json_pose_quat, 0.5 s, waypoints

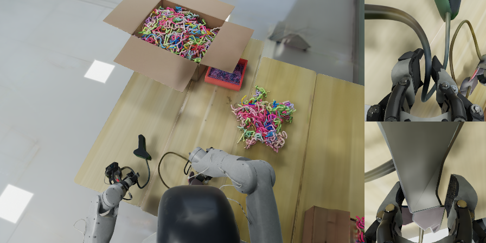R 417 -98 56, 1 -12 -99, -66 -75 8, 60. L 394 248 104, 63 -32 -71, 32 -72 61, 10. Camera 72 23 1318, 46 0 -89, 2 -100 1
{"right": {"position": [0.417, -0.098, 0.056], "rotation": [0.054, 0.934, -0.353, 0.027], "gripper": 0.060}, "left": {"position": [0.394, 0.248, 0.104], "rotation": [0.265, 0.886, 0.261, 0.278], "gripper": 0.010}}

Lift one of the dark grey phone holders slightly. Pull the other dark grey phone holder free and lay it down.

{"right": {"position": [0.416, -0.106, 0.049], "rotation": [0.044, 0.936, -0.349, 0.017], "gripper": 0.019}, "left": {"position": [0.400, 0.257, 0.088], "rotation": [0.252, 0.885, 0.269, 0.283], "gripper": 0.000}}
